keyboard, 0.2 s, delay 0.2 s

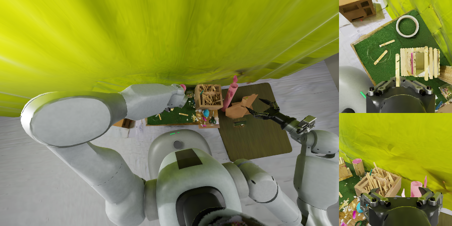R 498 623 170, -41 57 71, 86 -2 51, 97. L -4 748 169, -8 100 4, 47 0 88, 8. Camera 899, 0 98 17, 100 0 0

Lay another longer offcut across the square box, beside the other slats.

L> d6 w23 x4
